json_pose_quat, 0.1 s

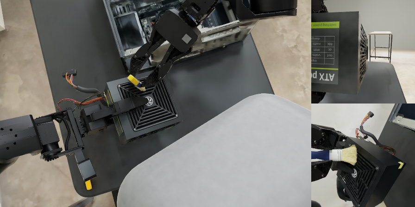R 320 31 302, -38 74 -55, -83 -54 -15, 20. L 283 30 185, 7 -96 -28, -1 28 -96, 89. Camera 154 41 883, 18 -5 -98, -29 -96 0
{"right": {"position": [0.320, 0.031, 0.302], "rotation": [0.283, -0.789, 0.389, 0.382], "gripper": 0.020}, "left": {"position": [0.283, 0.030, 0.185], "rotation": [0.023, -0.026, 0.800, -0.599], "gripper": 0.089}}

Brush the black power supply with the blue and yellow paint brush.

{"right": {"position": [0.321, 0.016, 0.295], "rotation": [0.278, -0.790, 0.391, 0.381], "gripper": 0.000}, "left": {"position": [0.283, 0.030, 0.186], "rotation": [0.024, -0.026, 0.800, -0.599], "gripper": 0.048}}
